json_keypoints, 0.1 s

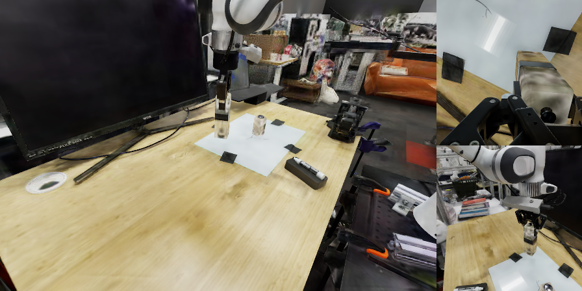R 644 30 166, 0 -3 -100, -41 91 -2, 46. Camera 281 606 416, 46 -72 -52, -82 -57 5
{"arm": {"points": [644.1, 32.8, 286.2, 657.1, -0.5, 167.0, 630.0, 59.6, 165.5]}}

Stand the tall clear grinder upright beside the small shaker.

{"arm": {"points": [623.0, -3.8, 288.7, 628.3, -15.0, 168.7, 617.3, 7.7, 168.7]}}
